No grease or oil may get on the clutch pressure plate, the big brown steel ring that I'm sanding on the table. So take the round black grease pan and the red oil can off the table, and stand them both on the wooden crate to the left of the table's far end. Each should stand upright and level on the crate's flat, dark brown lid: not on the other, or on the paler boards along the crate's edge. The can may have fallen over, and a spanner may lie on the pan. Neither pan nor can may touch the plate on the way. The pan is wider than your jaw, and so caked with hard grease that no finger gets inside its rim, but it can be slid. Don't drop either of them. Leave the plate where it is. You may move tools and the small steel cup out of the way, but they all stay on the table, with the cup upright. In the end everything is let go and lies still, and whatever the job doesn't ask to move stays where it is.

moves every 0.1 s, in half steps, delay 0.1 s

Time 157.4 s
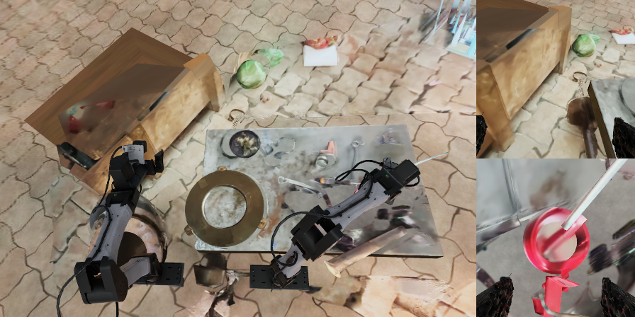C562 R597749346521591536586501448064 L397730385512539591599500487094

R505524511500498500500
R510548524500496500500
R512568532
R511576536500494500500
R511562536501494498500
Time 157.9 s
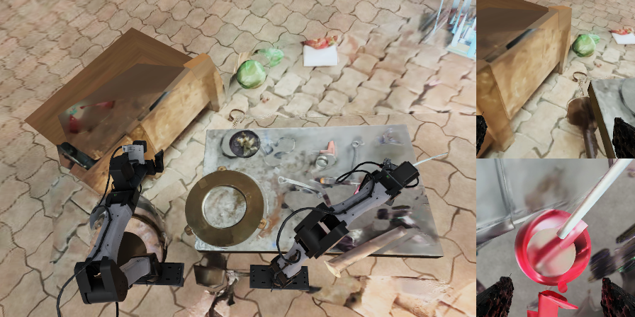C562 R599757348520591535586501448064 L397730385512539591599500487094

R510548539503494495500
R506526532503496495500
R501512522
R498502515
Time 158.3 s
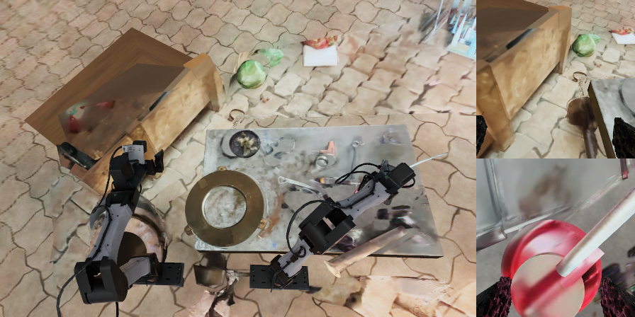C562 R602765352520591536586501449064 L397730385512539591599500487094

R494502510
R492502510
R490502509
R492504508
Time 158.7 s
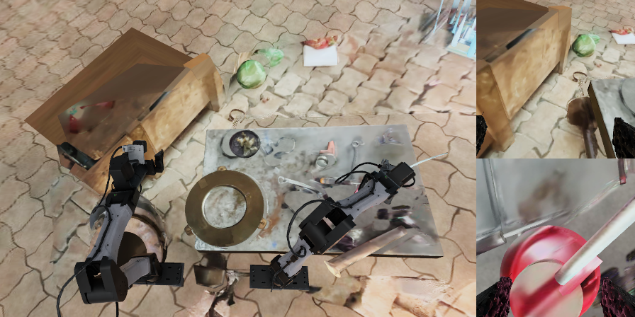C562 R602765353521591537586501450064 L397730385512539591599500487094

R493504504
hold
hold
hold
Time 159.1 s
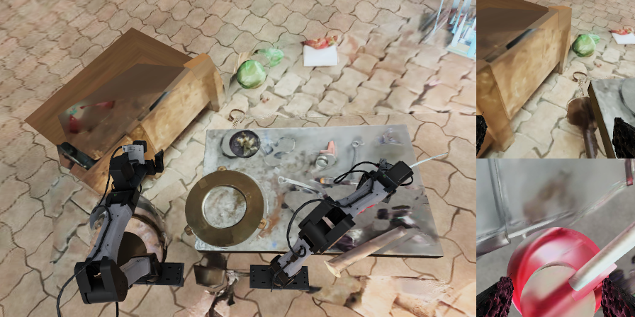C562 R601765353520591537587501450064 L397730385512539591599500487094

hold
hold
R501498498500500500460
R502498500500500500460
R500498500500500500460
